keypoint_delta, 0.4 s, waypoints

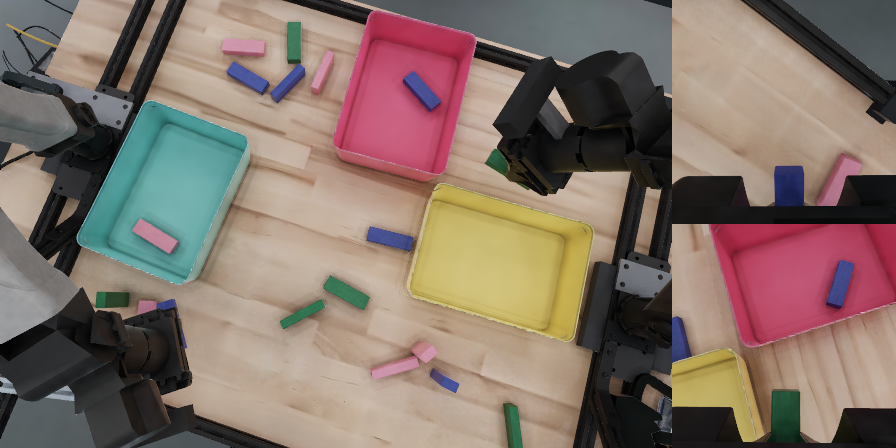R 264 595 178, -39 88 25, 55 1 83, 21. L -235 633 -39, 5 99 -15, -95 0 -31, 20. Camera 710, 0 99 17, 100 0 0

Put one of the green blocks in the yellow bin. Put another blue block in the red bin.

R509503439502497515478497482 L529445531533499495492498487
